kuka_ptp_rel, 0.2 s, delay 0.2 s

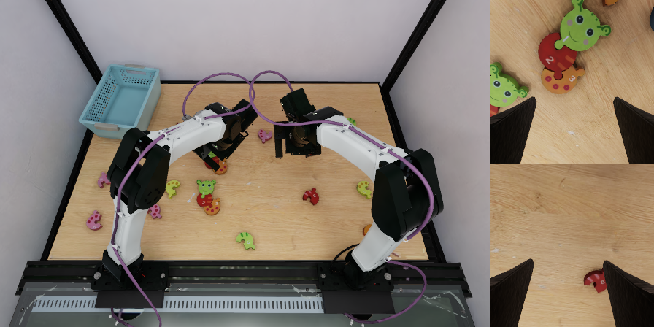R joints 26 99 74 -41 9 20, 346 -154 112, 43 3 -90, 6 -100 0, 78. L joints -39 121 96 -59 -26 -91, 362 69 75, 36 30 -89, 78 -61 11, 87. Camera -119 -3 849, 50 0 -86, 0 -100 0

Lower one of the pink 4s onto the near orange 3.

R: PTP_REL {A1 0.17, A2 4.99, A3 5.40, A4 -0.39, A5 1.22, A6 2.23}
R: GRIP(77.3)
L: PTP_REL {A1 2.57, A2 -5.03, A3 -6.12, A4 3.44, A5 -0.99, A6 5.12}
L: GRIP(83.6)
